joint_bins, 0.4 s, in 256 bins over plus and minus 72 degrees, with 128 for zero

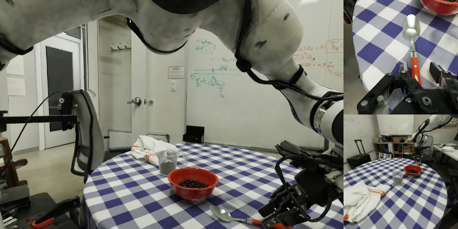R joints -33 63 -9 -68 28 89 20, 499 -286 20, -24 66 -71, 94 34 0, 40. Camera 30 -392 306, 75 65 -9, 66 -75 1

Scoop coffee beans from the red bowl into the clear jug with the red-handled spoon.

128 128 128 128 128 128 128 121
